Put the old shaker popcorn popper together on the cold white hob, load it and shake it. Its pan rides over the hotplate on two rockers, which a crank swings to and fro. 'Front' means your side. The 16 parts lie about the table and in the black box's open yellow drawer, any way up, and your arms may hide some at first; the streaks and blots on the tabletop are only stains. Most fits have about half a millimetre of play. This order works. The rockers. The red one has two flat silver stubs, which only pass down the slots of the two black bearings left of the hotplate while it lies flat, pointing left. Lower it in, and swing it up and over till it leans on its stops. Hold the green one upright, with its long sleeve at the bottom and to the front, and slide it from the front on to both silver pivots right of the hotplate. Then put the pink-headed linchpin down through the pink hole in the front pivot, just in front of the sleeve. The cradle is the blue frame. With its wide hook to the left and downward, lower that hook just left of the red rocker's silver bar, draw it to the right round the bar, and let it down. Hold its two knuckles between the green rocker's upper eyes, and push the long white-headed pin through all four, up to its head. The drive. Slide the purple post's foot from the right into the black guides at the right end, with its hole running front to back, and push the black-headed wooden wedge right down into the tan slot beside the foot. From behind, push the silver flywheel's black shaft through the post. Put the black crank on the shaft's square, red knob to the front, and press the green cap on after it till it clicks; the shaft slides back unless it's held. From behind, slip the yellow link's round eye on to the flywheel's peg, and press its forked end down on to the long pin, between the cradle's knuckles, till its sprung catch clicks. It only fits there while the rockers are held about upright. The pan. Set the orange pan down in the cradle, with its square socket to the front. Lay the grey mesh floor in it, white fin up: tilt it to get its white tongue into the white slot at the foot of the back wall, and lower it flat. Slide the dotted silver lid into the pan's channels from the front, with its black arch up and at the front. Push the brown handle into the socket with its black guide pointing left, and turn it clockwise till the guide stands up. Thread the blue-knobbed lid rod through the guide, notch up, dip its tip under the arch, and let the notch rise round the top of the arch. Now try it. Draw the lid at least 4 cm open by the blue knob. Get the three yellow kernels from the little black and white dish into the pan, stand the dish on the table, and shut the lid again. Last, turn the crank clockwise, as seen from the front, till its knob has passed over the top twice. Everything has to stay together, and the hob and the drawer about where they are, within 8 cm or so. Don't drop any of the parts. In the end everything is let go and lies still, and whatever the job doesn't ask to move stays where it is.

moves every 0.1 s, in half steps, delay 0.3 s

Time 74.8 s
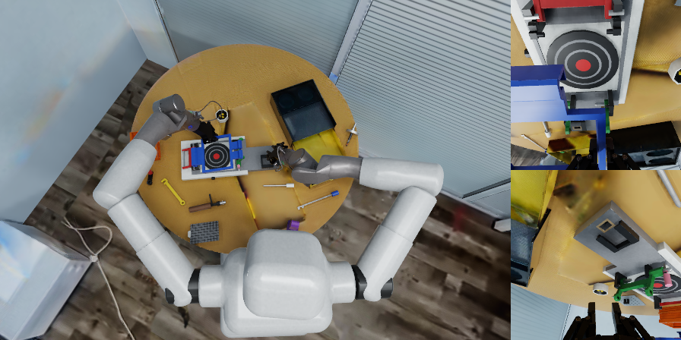C573 R516771352467579551432518429020e609689297 L465771365544590505490500600010e416689290

L490512521
L493510516
L495506514
L497506512500500496491
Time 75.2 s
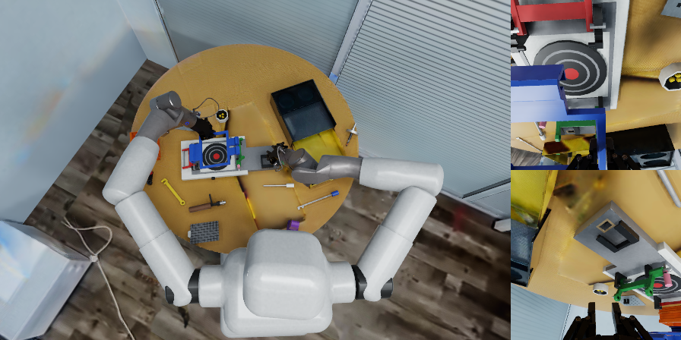C573 R516771352467579551432518429020e609689297 L462774370546589505491500600010e419694293

L497506512
L495508512
L497504512
L499502508
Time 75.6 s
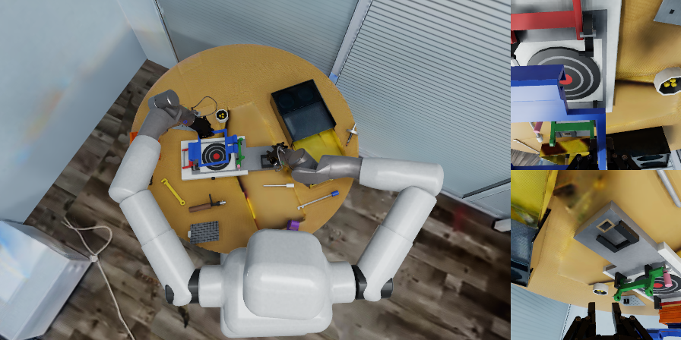C573 R516771352467579551432518429020e609689297 L460776372547588505491500600010e421696295

L502498502
L504498500
L504496500
L502496502
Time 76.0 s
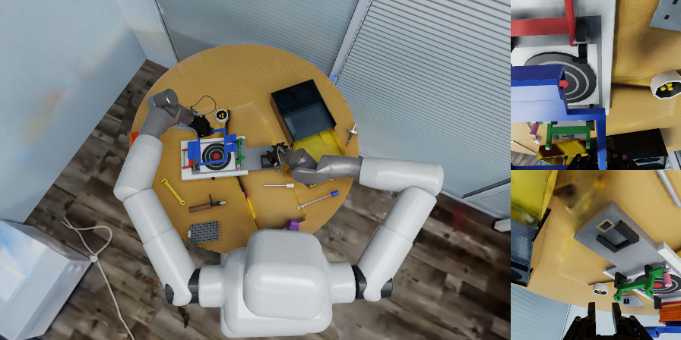C573 R516771352467579551432518429020e609689297 L459777374547588505491500600010e423698296

L502496502
L504496500
L504498500
L504498500
L502496502
L502496502
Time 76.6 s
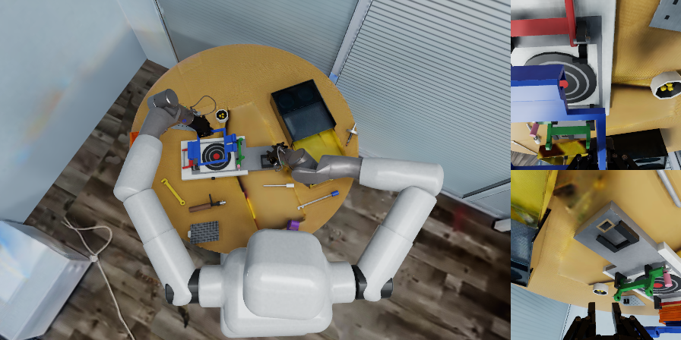C573 R516771352467579551432518429020e609689297 L459777374547588505491500600010e423698296

L502496502
L504498500
L504498500
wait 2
L506510500500500502491
L510520499498500506491
L510522497498500506491
L504520498500500506491
L502516500
L506514498498500504491
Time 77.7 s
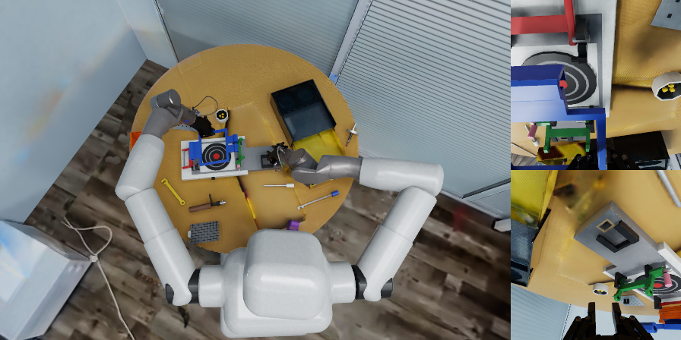C573 R516771352467579551432518429020e609689297 L461779374546589504491500600010e424699297

L508508501
L510504501500500506491
L510502501
L514500501500500504491
